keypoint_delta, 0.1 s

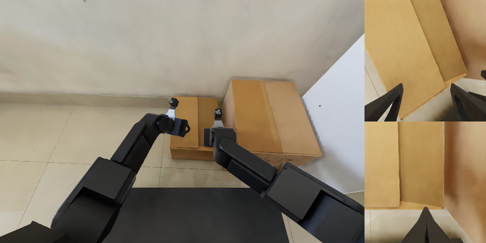R 133 621 277, 4 92 38, 100 -2 -5, 0. L -2 618 326, 54 79 29, 81 -41 -42, 68. Base. Camera 863, 0 87 50, 100 0 0

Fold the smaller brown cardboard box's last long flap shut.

R498468473499500500499500501 L463479475504496498497501501 B500500500
